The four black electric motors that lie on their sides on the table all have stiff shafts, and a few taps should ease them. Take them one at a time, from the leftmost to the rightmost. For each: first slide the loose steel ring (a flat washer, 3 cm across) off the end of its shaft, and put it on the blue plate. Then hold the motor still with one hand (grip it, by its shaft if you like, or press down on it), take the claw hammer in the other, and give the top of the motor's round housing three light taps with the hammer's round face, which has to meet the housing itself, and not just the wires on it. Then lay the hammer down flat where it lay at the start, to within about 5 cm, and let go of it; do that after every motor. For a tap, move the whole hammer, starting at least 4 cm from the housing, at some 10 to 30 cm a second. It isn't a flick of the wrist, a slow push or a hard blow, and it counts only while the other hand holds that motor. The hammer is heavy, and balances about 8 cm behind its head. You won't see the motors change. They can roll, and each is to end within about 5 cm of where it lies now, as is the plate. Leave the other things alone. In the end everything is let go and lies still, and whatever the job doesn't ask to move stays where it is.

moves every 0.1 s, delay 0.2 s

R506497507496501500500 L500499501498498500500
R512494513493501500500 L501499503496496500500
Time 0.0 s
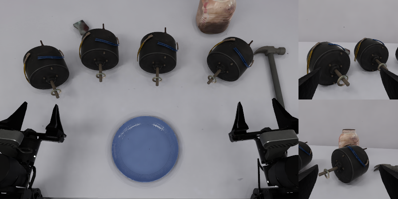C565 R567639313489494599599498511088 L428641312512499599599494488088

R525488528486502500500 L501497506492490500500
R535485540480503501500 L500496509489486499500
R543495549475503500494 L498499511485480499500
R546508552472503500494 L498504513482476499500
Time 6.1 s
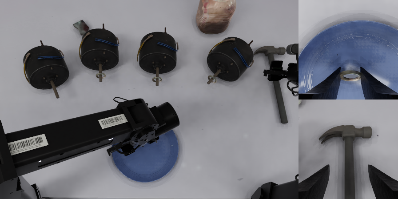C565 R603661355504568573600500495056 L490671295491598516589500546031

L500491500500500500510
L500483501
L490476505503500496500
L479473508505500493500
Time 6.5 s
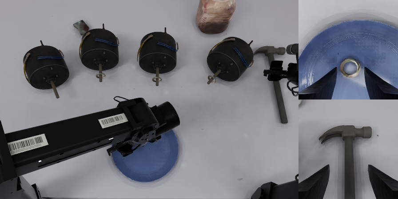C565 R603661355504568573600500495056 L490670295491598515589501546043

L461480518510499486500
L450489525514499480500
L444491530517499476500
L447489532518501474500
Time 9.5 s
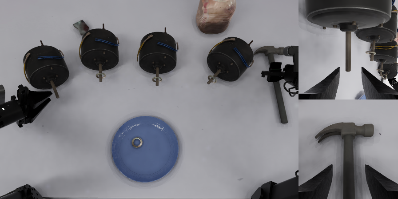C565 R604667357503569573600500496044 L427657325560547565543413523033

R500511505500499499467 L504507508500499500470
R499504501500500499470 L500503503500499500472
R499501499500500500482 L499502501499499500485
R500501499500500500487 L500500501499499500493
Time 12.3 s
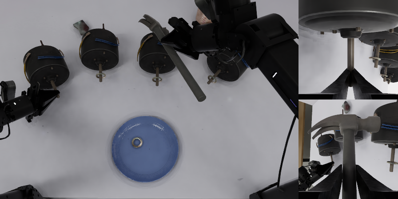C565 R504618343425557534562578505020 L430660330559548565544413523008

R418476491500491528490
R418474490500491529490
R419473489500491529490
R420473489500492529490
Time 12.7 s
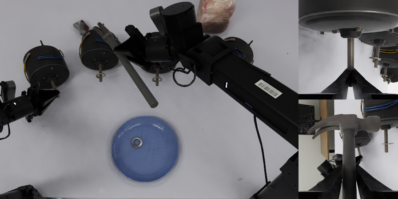C565 R475622339411539523540592500020 L430660330559548565544413523008

R424470490500492529490
R428466491501493529490
R449463494503495525490
R467463496504498520490
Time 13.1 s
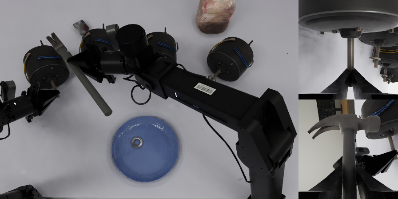C565 R445626333402518511517598492020 L430660330559548565544413523008

R487463500506500514490
R497463502507501511490
R501466502507501510490
R501467501507501509490
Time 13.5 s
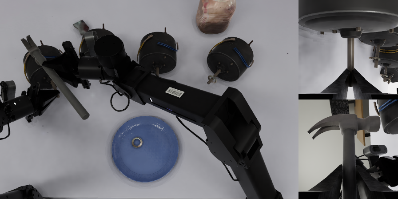C565 R433625331401506508505599488020 L430660330559548565544413523008

R501468501507501509490
R501469501507500508490
R501473500506500507490
R502481500505500505490
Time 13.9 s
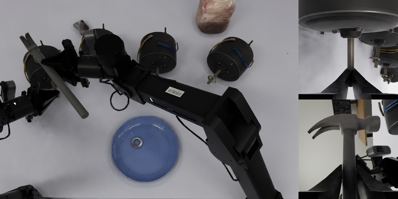C565 R433623332400503508503599489020 L430660330559548565544413523008

R501491499502500502490
R501495499
R501496499
R501497499
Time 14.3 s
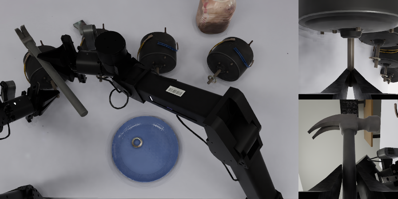C565 R433618332400498508498600493020 L430660330559548565544413523008

hold
hold
hold
hold
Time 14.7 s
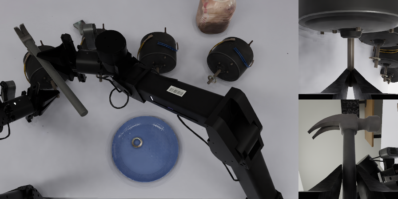C565 R433617332400498508497600494020 L430660330559548565544413523008

R501507502
R502512503
R500529503
R498544502
R496556501
R495560499
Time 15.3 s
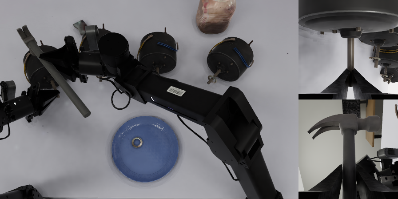C565 R434621332400496508496600495020 L430660330559548565544413523008

R498518499
R500485501
R502469502496501497490
R503456503
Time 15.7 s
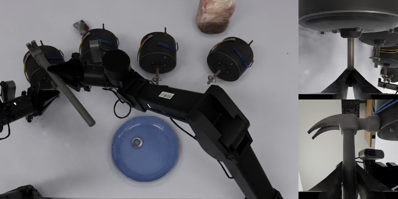C565 R433632332400496508495600496020 L430661330559548565544413524008

R503460503
R502472503
R500501502
R498521501497500497490
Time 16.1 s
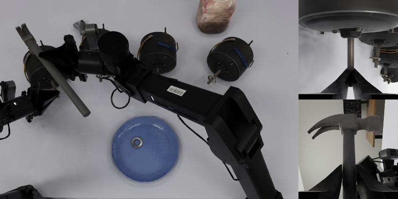C565 R434616333400495508495600496020 L430661330559548565544413524008

R497538501497500498490
R496550500
R495557500
R494558499
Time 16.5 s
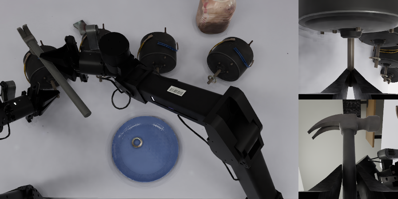C565 R434621333400496508496600496020 L430661330559548565544413524008

R497517500
R501484502
R502469503496501497490
R503455503
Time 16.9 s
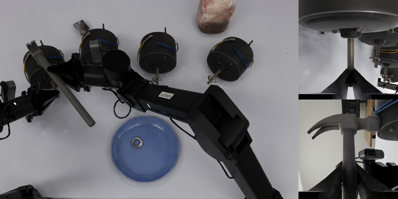C565 R433632332400495508495600497020 L430661330559548565544413524008

R503460502
R502473502
R500501502498500498490
R498521502497500497490
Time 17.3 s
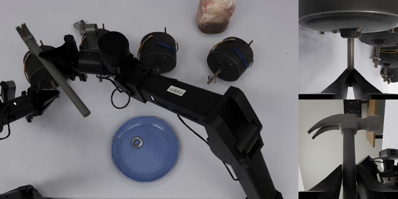C565 R434616332400495508495600497020 L430661330559548565544413524008

R497538501497500498490
R496551500
R495558499
R494558499
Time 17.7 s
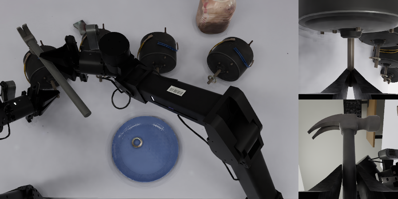C565 R434618333400495508495600496020 L430661330559548565544413524008

R497516500
R501484502498501498490
R502469503496501497490
R503456504
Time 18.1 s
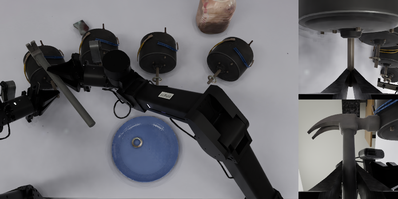C565 R433632332400494507494600498020 L430661330559548565544413524008

R503460503
R503473503
R500493502497500498490
R499505502496500497490
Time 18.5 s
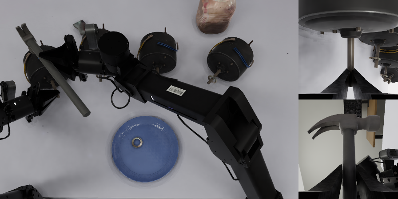C565 R434616333400495508495600497020 L430661330559548565544413524008

R499507501497500498490
R499504501
R499502501
R499502501
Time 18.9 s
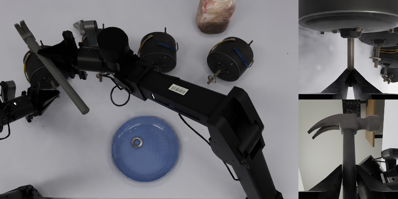C565 R434615333400497508496600495020 L430661330559548565544413524008

R499502501
R500502501
R500502501
R500502501
